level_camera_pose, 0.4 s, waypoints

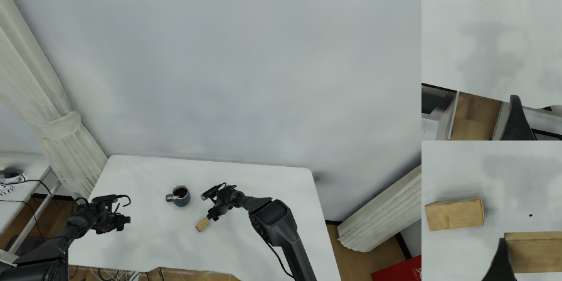R 39 961 420, -9 99 10, 79 1 61, 60. L -359 820 305, -3 98 18, 99 0 17, 44. Camera 1036, 0 74 67, 100 0 0
R510740355491599510579501561060 L410705326497598518599500517044

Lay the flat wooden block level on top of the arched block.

R500739347491599510575500566044 L410705326497598518599500517045
